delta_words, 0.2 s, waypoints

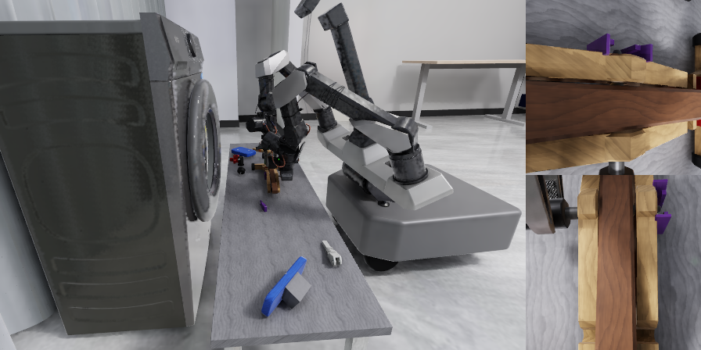R 30 417 1156, 3 99 -15, -100 2 -6, 19. L 82 430 1062, -5 76 64, -6 -65 76, 17. Camera 770, 0 37 93, 100 1 0

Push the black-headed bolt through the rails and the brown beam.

R right 1 near 1 ccw 1 tipright 1 close 19 L left 9 up 1 near 2 cw 1 tipleft 1 close 17
